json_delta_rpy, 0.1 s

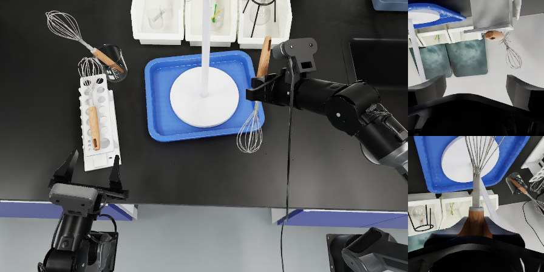R 324 -66 259, 60 48 -64, -36 88 32, 21. L 183 297 160, 99 -10 -4, 10 99 12, 86. Camera -39 55 807, 40 0 -92, 1 -100 1

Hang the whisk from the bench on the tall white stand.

{"right": {"position": {"x": 4.5, "y": 6.7, "z": 11.8}, "rotation": {"roll": -1.9, "pitch": -4.8, "yaw": 2.8}, "grip": 0.00}}
